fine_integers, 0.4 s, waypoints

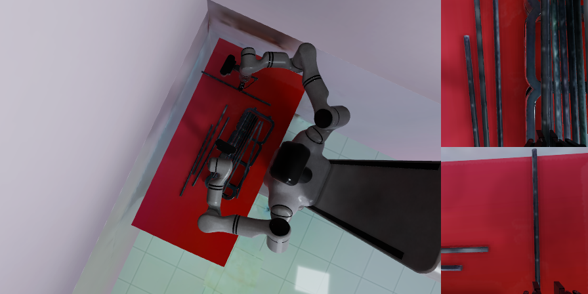R 351 -315 113, -4 1 -100, -3 -100 -1, 25. L 294 101 99, -1 0 -100, -100 8 1, 11. Camera 302 68 1326, 2 -4 -100, -91 -42 0
35093,-31486,11256,-31333,503,563,2532,29413,10125,9870,21276,-23088,-104,1118

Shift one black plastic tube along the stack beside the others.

38454,-32048,11088,-31382,514,50,2664,29550,8713,8523,21245,-23126,-72,0
